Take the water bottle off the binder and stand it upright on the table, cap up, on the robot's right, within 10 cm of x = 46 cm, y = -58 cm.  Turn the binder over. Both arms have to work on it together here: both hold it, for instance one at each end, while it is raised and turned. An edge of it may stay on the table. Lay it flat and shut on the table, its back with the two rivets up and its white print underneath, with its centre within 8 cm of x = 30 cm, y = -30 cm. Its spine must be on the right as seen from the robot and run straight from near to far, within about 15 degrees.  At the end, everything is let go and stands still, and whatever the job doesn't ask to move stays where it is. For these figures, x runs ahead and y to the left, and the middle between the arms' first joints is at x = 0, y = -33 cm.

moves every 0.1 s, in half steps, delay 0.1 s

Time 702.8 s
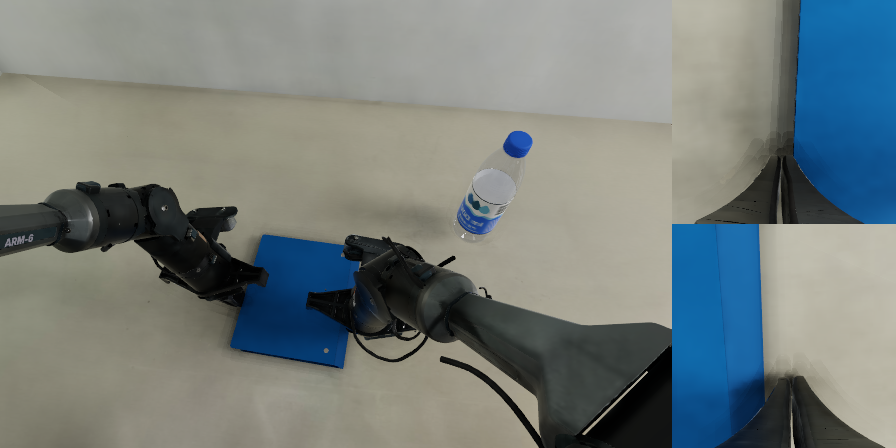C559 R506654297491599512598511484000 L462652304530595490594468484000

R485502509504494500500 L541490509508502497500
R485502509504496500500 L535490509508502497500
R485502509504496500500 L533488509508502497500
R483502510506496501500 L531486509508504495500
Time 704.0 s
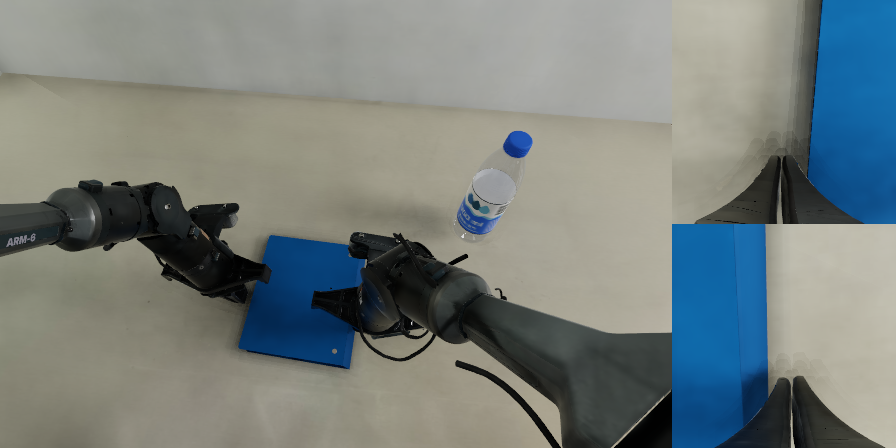C559 R509649296492599511598510485000 L460651306530595492594469486000

R551372488508496521500 L441390513504506500500
R545396486508496523540 L449382514506506499540
R535418487508496519540 L449384516506504501540
R518450494507496513540 L455406514504504502540
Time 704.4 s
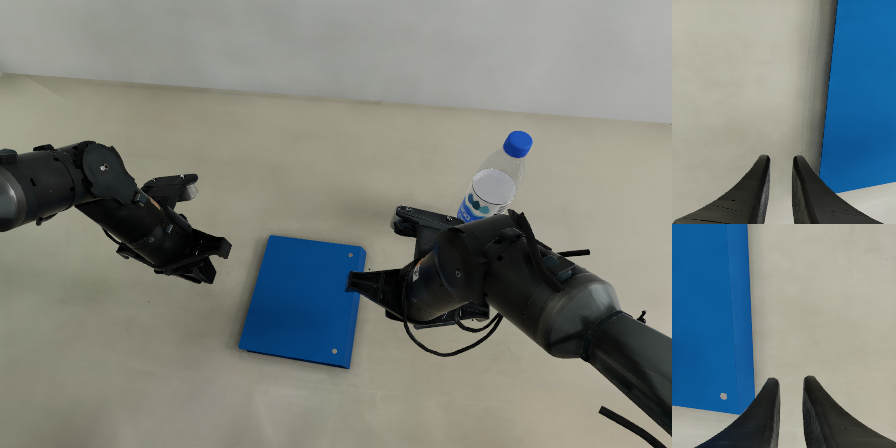C559 R518631294482598512597520484021 L451636308532594491593467485021

R506470499506494505540 L461424509504504502540
R500484504506496503540 L474452506504504502540
R499486506506496501540 L486470505504502502538
R499486508508496501523 L494480504506502501522
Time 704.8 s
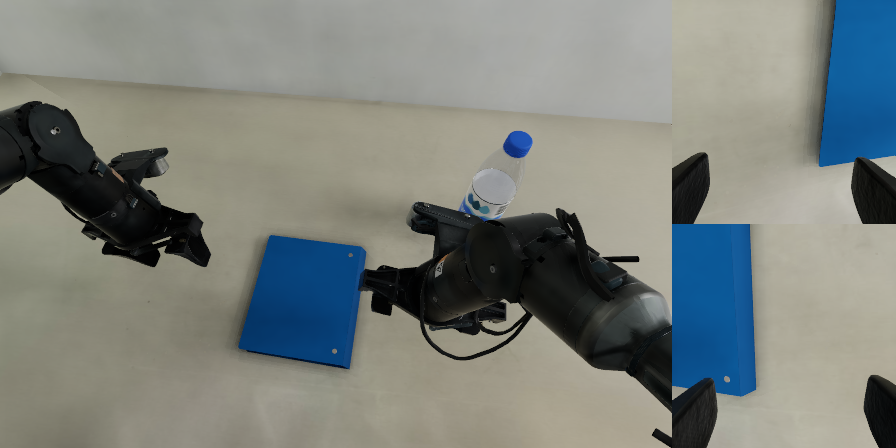C559 R520628292478597512596524485084 L445627309532594490593467485084

R497486508508496501508 L497482506506502501508
R497486508508496501500 L497482506506502501500
R497486510508498501500 L497482506506504501500
R497484510508498501500 L497482506506504501500
R497484510508498501500 L497482506506502499500
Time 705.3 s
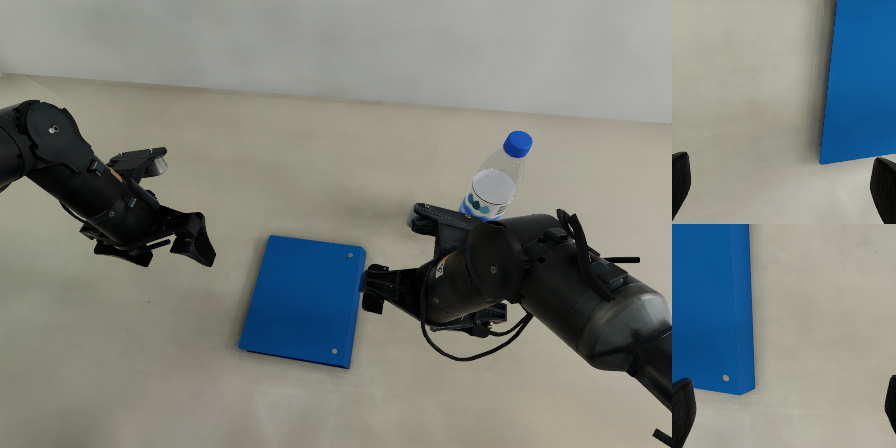C559 R520628292478597512596524485099 L445627309531594490593467485098

R497484510508498501500 L497482508508502499500
R497484510508498501500 L497484508508502501500
R497484510508498501500 L499484506506502501500
R497488508506498501500 L499484506506502499500
R499490508506498501500 L499484506506502499500
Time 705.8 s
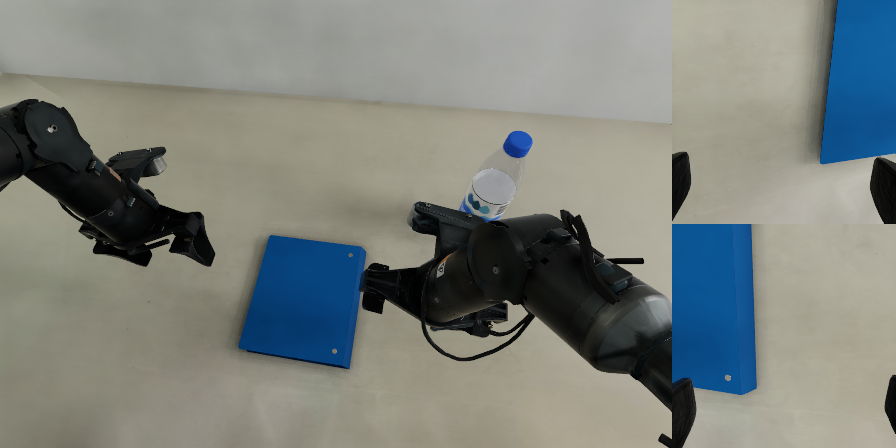C559 R520627292478597512596524485099 L445626309531594490593467485098

R499494508 L499484506506504501500
R499494508 L499484506506502501500
R499496508 L499484506506502499500
R499496508 L499484506506502499500
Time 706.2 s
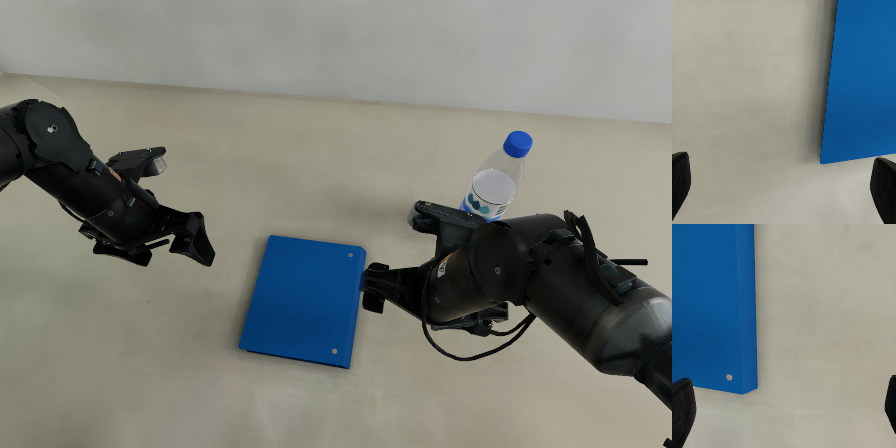C559 R520627292477597513596524486099 L445626309531594490593467485098

R499496508 L499484506508502499500
R499496508 L499484506506502501500
R499496506 L499484506506502501500
R498496504 L499484506506502499500
R498498504 L499484506506504499500
L499484506506504501500
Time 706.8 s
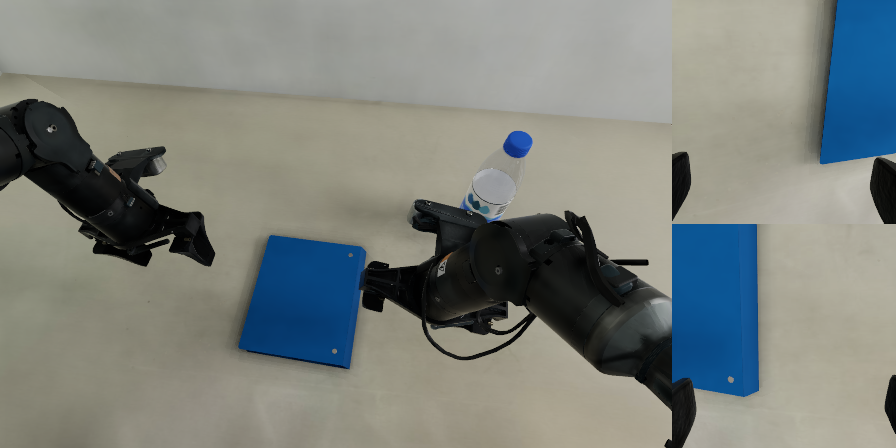C559 R519626293477596514596525487099 L445626309531594490593467485098

L499484506506502501500
R495510506500500496460 L508496505506502499460
R489522511499500492460 L518508500506502499460
R481542518499502486460 L530528497506502501460
R478560522496502482460 L544546494506500499460
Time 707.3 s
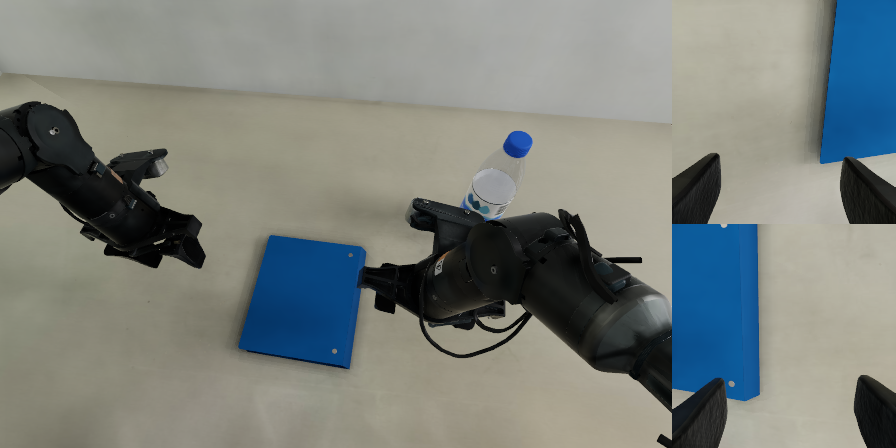C559 R519628294478597515596524486059 L446627308531595490593468485058

R476572524496502482460 L550558496506500499460
R476576524498500482464 L552564496506498499465
R475578518499500486480 L548566498506498499481
R477580514499500490500 L544568498506498497500
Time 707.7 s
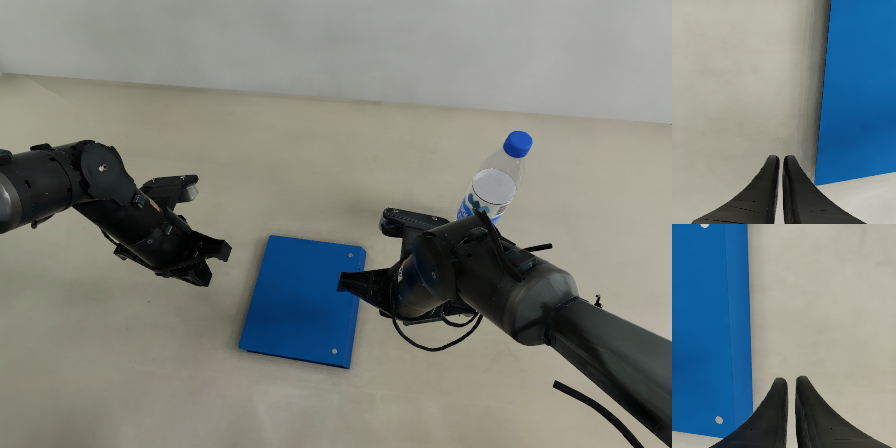C559 R515639297488598513598514486002 L453638306530595490594469484001

R477576510 L536568501
R477572508 L528568504
R476560504 L529552506506502499500
R478548502 L531534505506504499500
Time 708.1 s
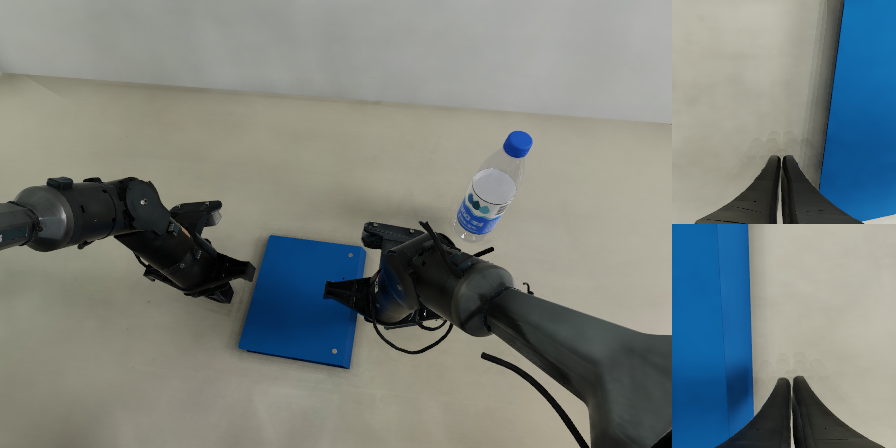C559 R511650299490599513598512485000 L457650304531595491594468487000

R484530499 L535514505506504499500
R486516499 L539502505506502497500
R488508501 L541494505506500497500
R488508501 L543492506506500497500
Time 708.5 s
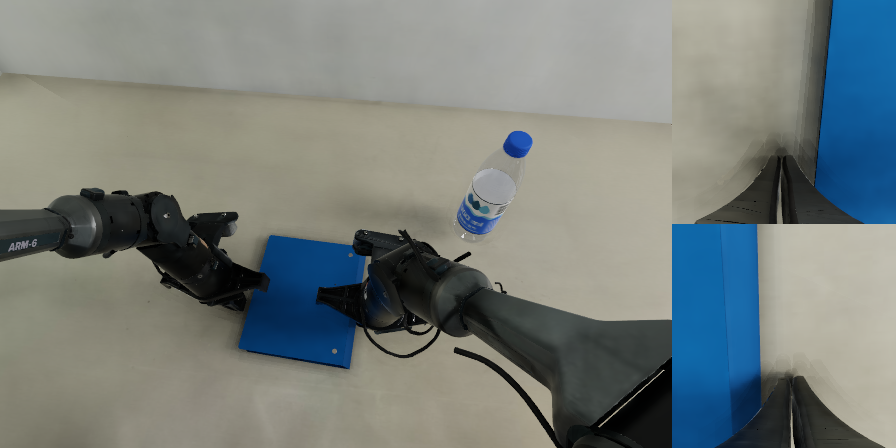C559 R509654299490599513598512485000 L461654303530595490594469485000

R490508501 L543492506506500497500
R490508501 L543492508506500497500
R492508499 L543494508506500497500
R490508499 L549492506506502497500
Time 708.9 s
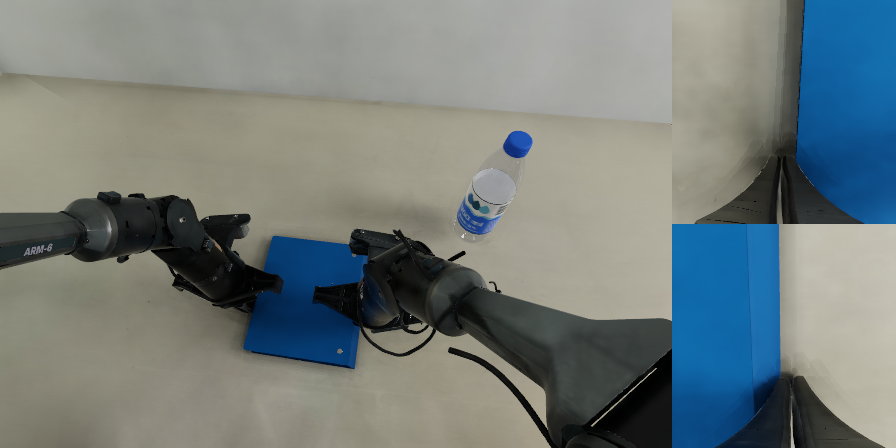C559 R508654299491599513598511485000 L466654303530595491594469486000

R488506501 L543492506506502497500
R486504501 L535494507506502497500
R484504501 L527494506506502497500
R484504501 L527492506506502496500
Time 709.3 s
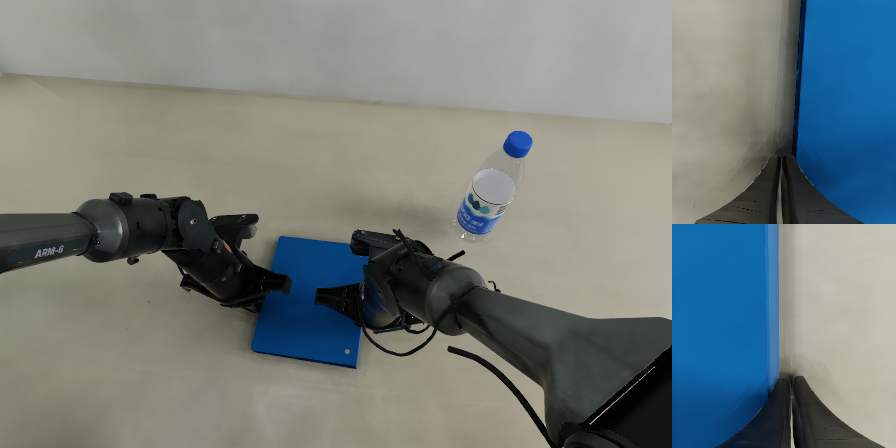C559 R509654299492599512599509486000 L468654303529595491594470486000

R484504501 L527494506506504496500
R484504501 L525494506506504496500
R502486500 L505490510506504496500
R520468496 L483488513506502496500
R534430493 L453468518506502496500
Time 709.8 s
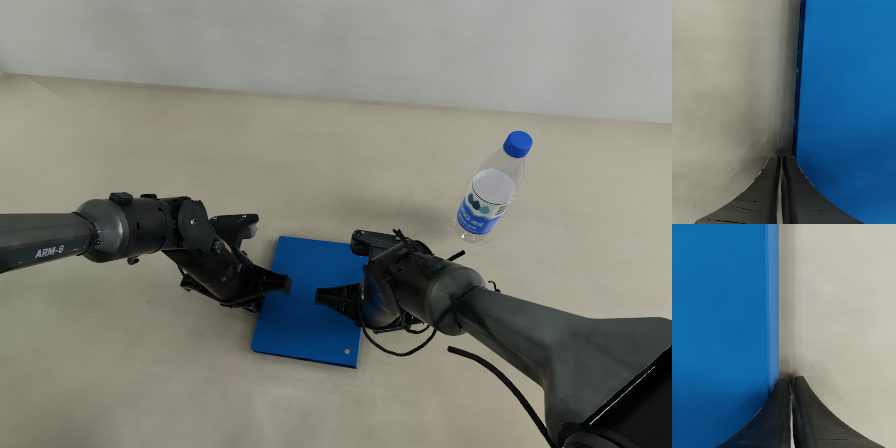C559 R509654299492599513599510486000 L468654303530595491594469486000

R547396486500500504500 L426448522506502497500
R562388475497500510500 L428414522506502497500
R569390466497500516500 L439390515506506499500
R563416463496500518540 L447384511504506500540
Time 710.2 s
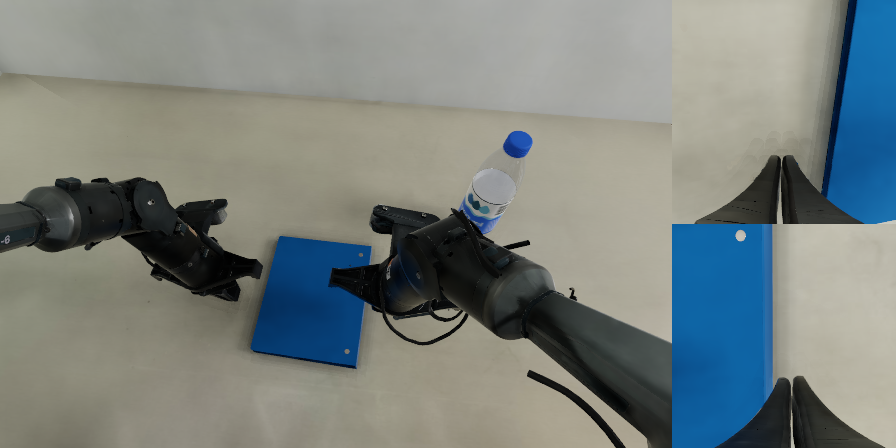C559 R515637299486598517598516486000 L458647305531595492594468488000

R551438464495498516540 L449384514504506500540
R532470471495498508540 L455404514504504502540
R518492476494498503540 L463422511504504502540
R510504481494498501540 L476450506504502502540
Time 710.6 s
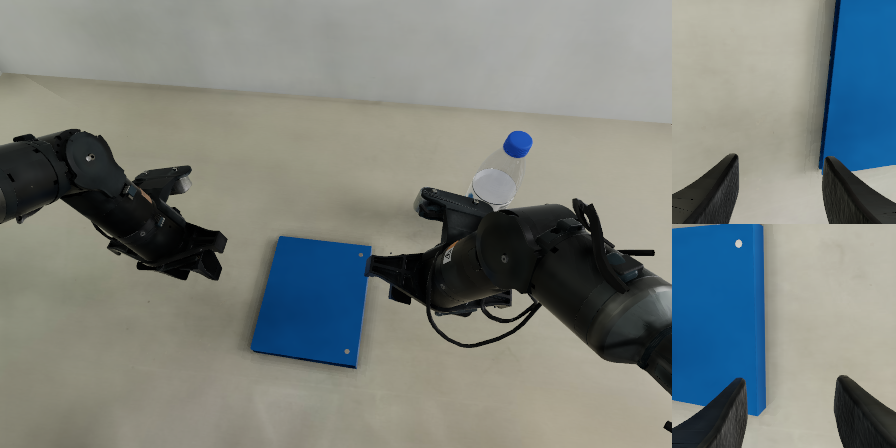C559 R521625297477596518596525486052 L451631307532594491593467486053

R509508483494500499540 L486470505506502501538
R509506485494500499523 L495480506506502501522
R507506485494500499509 L497482506506502501508
R507506485494500499500 L497484506506502499500
